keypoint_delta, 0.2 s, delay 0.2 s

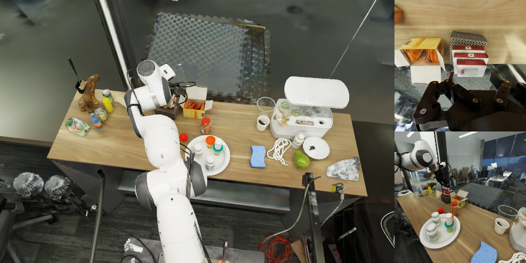R -168 1041 865, 7 91 40, -99 1 15, 82. Camera 1198, 0 85 52, 100 0 0

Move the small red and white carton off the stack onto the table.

R502516509504500499495500500
